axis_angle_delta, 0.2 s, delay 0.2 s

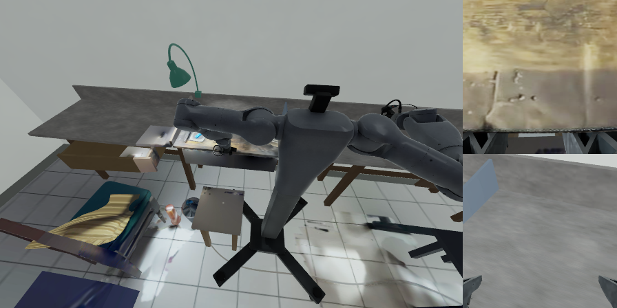R 350 -408 261, 76 30 -57, 35 -93 -2, 82. L 260 373 -35, 30 0 -95, -1 -100 0, 35. Camera -533 233 810, 69 9 -72, 13 -99 0

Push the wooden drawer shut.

left position: -0.3 0.0 0.2; rotation: 0.04 -0.98 -0.21 0.2
